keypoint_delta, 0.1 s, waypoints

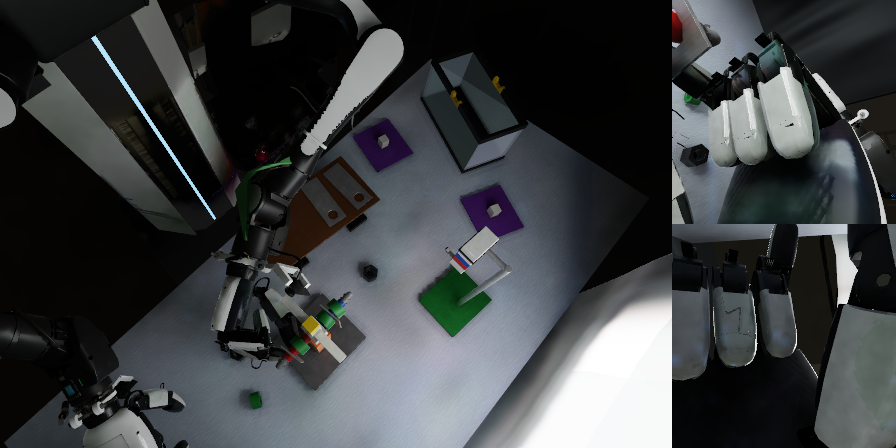R -263 789 -59, 74 66 16, -23 2 97, 44, tips 39 102 69, 40 34 75, 23 74 8, 39 72 -5, 53 72 -17. L -79 718 58, 46 76 -47, -63 -10 -77, 6, tips 32 -89 68, 31 -56 70, 19 -74 9, 32 -73 -5, 47 -73 -20. Camera 857, 0 93 36, 100 0 0

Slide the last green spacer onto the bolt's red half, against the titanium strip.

R549532536504498504500494512t500499500i500501500 L500500500494499492506501508t500499500i500501500
